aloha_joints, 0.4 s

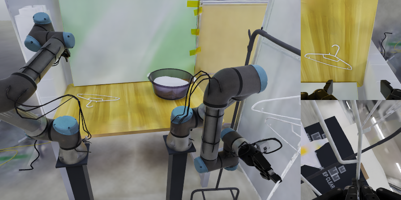R joints -81 -54 139 -275 -96 115, -507 -490 270, -98 -4 17, 14 45 88, 6. L joints 73 -126 112 -103 -81 -16, 377 371 427, 48 2 -88, -2 100 1, 88. Camera -915 14 871, 85 -14 -51, -16 -99 0
[1.276, -2.196, 1.947, -1.802, -1.417, -0.274, 1.00, -1.421, -0.937, 2.425, -4.801, -1.676, 2.015, 0.06]

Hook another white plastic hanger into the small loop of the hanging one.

[1.276, -2.196, 1.947, -1.802, -1.417, -0.274, 1.00, -1.430, -0.937, 2.437, -4.812, -1.660, 2.018, 0.48]
